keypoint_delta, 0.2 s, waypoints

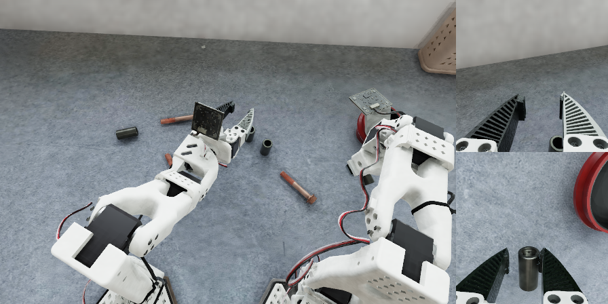R 237 401 156, 9 99 13, 94 -13 33, 17. L 32 363 231, 46 19 87, 89 -8 -45, 26. Camera 451, 2 91 40, 100 -2 0

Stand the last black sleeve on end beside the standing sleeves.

R465494491526493536493494524 L485491501492516502482526498
